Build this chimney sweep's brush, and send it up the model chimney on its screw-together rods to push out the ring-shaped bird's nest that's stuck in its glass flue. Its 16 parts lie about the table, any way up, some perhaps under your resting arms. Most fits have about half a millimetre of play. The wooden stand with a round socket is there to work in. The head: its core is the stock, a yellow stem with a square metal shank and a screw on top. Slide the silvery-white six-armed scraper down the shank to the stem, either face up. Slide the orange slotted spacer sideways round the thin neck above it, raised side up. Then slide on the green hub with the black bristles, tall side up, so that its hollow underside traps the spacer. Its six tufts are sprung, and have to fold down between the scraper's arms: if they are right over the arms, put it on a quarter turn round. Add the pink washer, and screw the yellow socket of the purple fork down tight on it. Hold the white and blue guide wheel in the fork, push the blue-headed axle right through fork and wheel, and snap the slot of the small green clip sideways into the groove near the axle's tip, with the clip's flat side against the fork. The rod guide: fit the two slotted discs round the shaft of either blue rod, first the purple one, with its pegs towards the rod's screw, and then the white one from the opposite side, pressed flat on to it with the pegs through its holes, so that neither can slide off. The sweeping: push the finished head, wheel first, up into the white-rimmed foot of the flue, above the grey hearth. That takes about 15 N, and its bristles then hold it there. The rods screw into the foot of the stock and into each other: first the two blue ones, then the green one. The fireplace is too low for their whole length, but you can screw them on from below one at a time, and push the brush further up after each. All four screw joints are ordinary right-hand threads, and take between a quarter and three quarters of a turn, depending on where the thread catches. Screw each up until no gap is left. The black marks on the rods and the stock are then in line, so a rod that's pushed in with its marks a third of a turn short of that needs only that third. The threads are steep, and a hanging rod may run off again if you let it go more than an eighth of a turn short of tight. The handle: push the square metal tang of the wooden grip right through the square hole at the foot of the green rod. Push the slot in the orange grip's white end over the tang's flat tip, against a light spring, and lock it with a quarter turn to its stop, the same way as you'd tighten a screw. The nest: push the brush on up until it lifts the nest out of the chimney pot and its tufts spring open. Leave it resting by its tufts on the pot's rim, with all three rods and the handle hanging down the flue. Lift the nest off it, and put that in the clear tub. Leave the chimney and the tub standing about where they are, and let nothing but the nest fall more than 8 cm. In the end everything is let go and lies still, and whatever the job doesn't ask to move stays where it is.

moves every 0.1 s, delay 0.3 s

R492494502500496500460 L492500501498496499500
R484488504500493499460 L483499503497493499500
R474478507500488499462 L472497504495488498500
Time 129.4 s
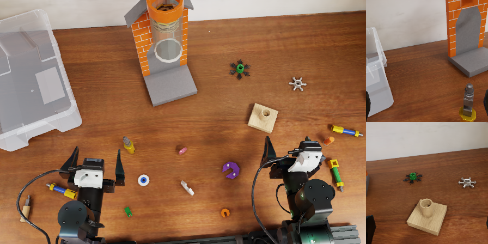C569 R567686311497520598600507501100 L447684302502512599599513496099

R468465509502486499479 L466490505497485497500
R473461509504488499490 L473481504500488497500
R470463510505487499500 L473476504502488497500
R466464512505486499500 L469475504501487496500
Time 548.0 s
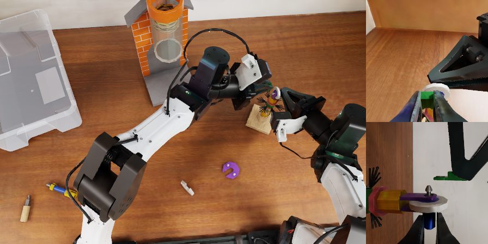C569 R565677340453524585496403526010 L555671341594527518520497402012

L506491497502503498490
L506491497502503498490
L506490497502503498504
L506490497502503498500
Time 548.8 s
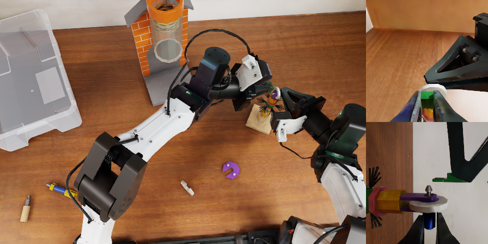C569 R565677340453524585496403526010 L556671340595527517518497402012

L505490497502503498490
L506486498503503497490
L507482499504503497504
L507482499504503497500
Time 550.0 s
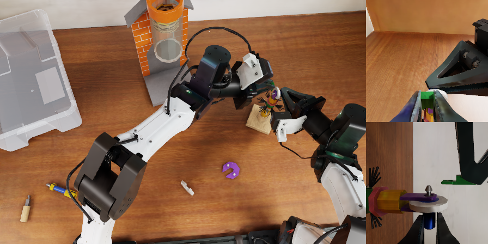C569 R565677340453524585496403526010 L556669340595526517518498402012

L504497495501503499490
L504497495501503499490
L504497496501503499504
L503498498
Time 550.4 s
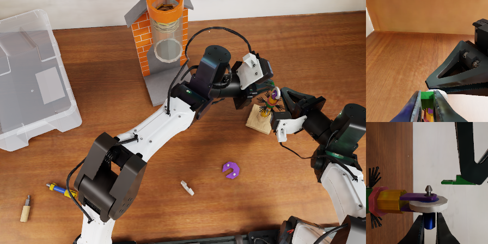C569 R565677340453524585496403526010 L556669340595526517518498402012

L501498500501501500490
L501497500
L501495501501500499504
L501496501
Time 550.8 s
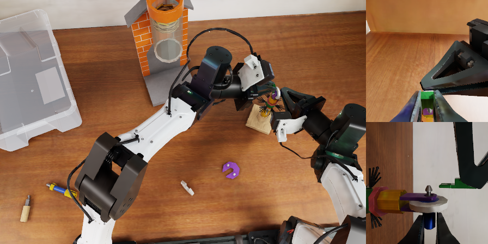C569 R565677340453524585496403526010 L557669339595526515516498401012

L501496501501500499490
L501496501
L501496501500500500504
L500496501
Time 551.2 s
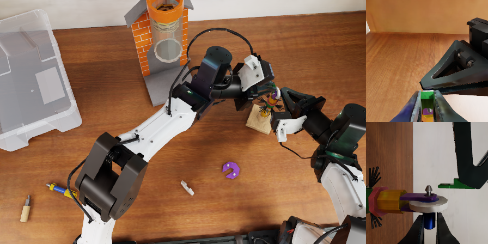C569 R565677340453524585496403526010 L557669339595526515516498401012

L501496501500500499490
L501495501
L501496501501500499504
L502498500501499499500
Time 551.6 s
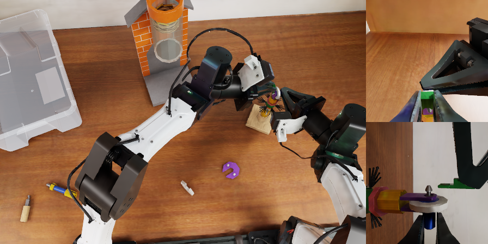C569 R565677340453524585496403526010 L557669339595526515516498401012

L503499499501498499490
L503503498500497500490
L502508499499496500504
L500509501498495501500
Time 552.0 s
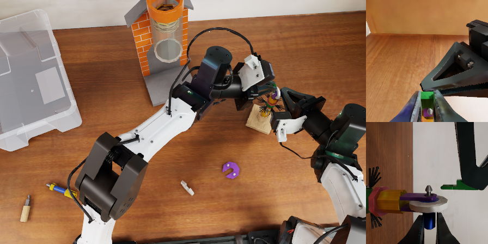C569 R565677340453524585496403526010 L557668339596525515515499401012

L498508502497495501490
L497506503497496501490
L497505503498496501504
L497505502498497501500
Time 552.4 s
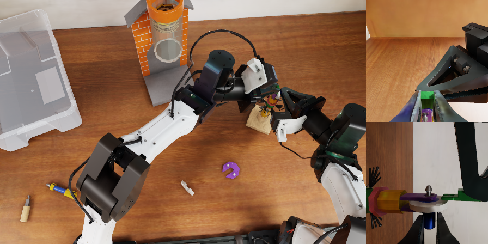C569 R565677340453524585496403526010 L559669338596523515515501401012

L497505502498497501490
L497505502498497501490
L497505502498497501504
L497505502498497501500
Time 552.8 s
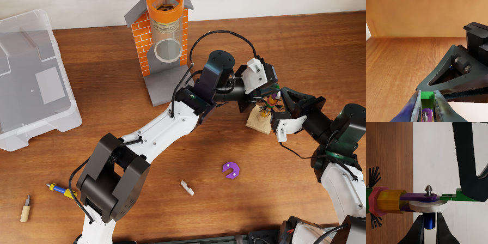C569 R565677340453524585496403526010 L559669338596523516516500401012

L497503502498497501490
L498500502
L498499501500498500504
hold
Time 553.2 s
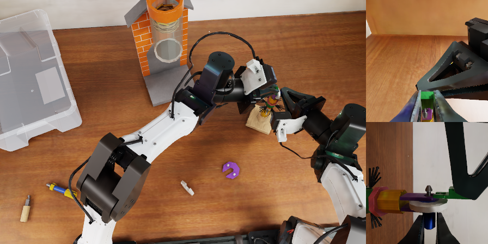C569 R565677340453524585496403526010 L559670338596524516517499401012

L499499501500499501490
hold
L499498500500499501504
L499497500
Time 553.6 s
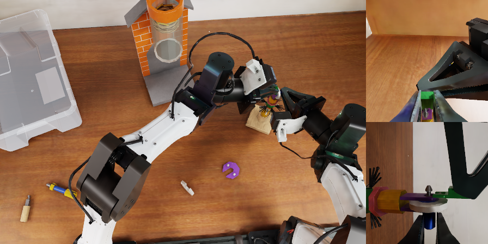C569 R565677340453525585496403526010 L558670338596524517518499402012

L499497500500500500490
L499497499
L499497499500500500504
L500499499
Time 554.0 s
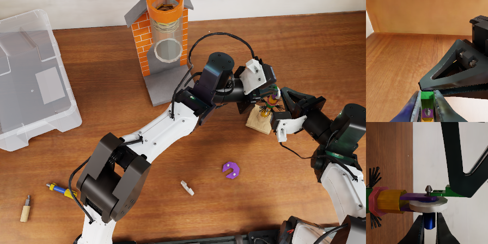C569 R565677340453525585496403526010 L558671339595525518519499402012

L500502499500500500490
L500505499
L500507499500500500504
L500509499
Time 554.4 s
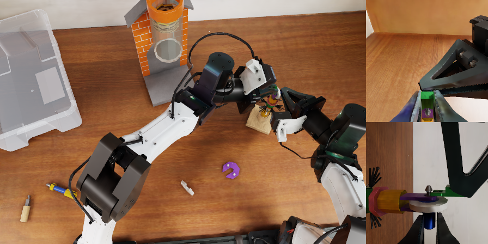C569 R565677340453525585496403526010 L558671339595525518519499402012

L501511499499500501490
L501512500
L501514500499500501504
L501513500
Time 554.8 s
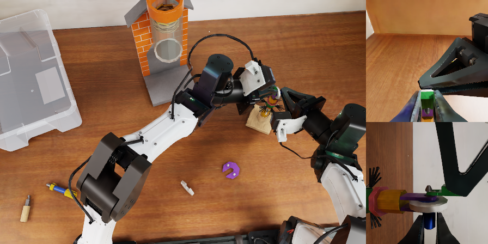C569 R565677340453524585496403526010 L558672338595524518519500402012

L500512499498500501490
L500512500
L500512500498500502504
L500512500
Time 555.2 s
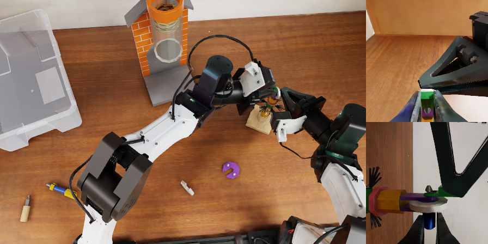C569 R565677340453525585496403526010 L558672338596523519519501402012

L500512500498500502490
L500512500
L500512500498500502504
L500512500
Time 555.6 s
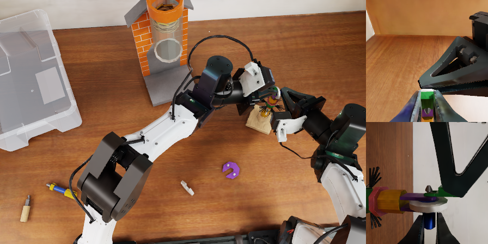C569 R565677340453525585496403526010 L558672338596522519519501402012

L500512500498500502490
L500512500
L500511500498500502504
L500511499
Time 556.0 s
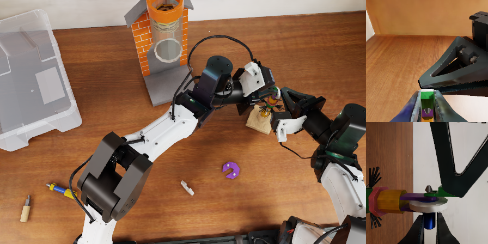C569 R565677340453525585496403526010 L558672338596522519519501402012

L500507499499500501490
L500507499
L500507499499500501504
L500507499
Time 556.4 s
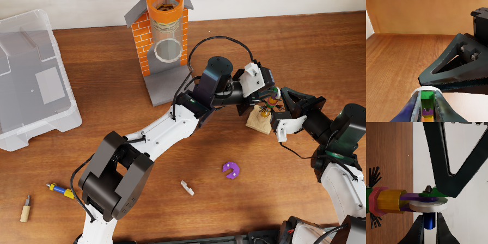C569 R565677340453525585496403526010 L558673339596523519519500402012

L500507499499500501490
L500507499
L500507499498500502504
L500507499
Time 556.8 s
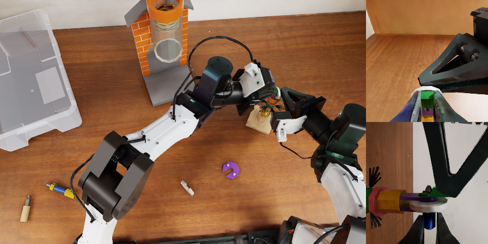C569 R565677340453525585496403526010 L558673339596523519519500402012

L500506499499500501490
L500506499
L500504499499500501504
L500501500
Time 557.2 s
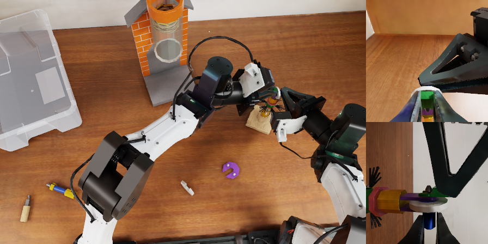C569 R565677340453525585496403526010 L558673339596523519519500402012

L500498500500500500490
L500495500
L500495500500500500504
L500495500
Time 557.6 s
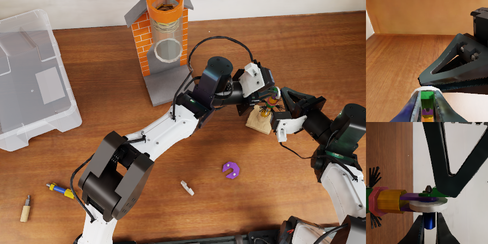C569 R565677340453525585496403526010 L558673339596523519519500402012

L500495500500500500490
L500495500
L500495500500500500504
L500495500
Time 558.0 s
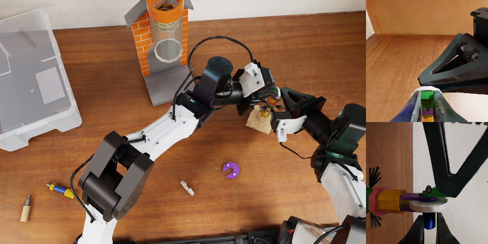C569 R565677340453525585496403526010 L558673339596523519519500402012

L500495500500500500490
L500494500
L500494500501500499504
L500494500
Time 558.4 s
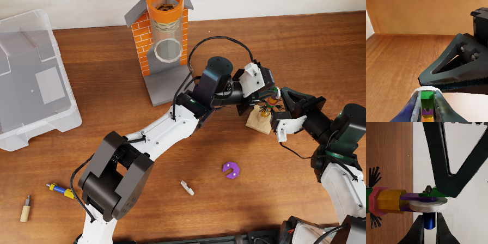C569 R565677340453525585496403526010 L558673339596523519519500402012

L500496500501500500490
L500495500
L500495500501500499504
L500494500501500499522
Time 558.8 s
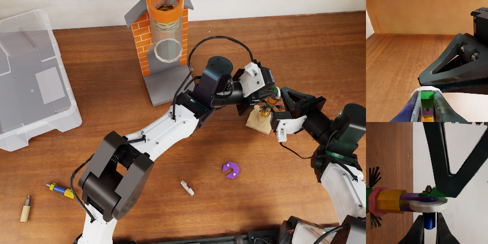C569 R565677340453525585496403526010 L558673339596523519519500402012

L500496500500500500522
L500493501502500499513
L501491501503500498500
L501490501503500498500
